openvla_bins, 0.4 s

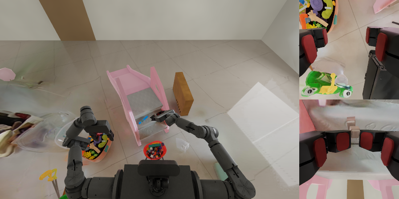R 75 177 1466, -32 9 94, -85 41 -33, 2. L -394 345 1147, 0 62 78, 100 1 -1, 106. Camera 1623, -1 -63 -77

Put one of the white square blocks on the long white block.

127 127 126 127 126 127 113 128 128 128 128 128 128 255
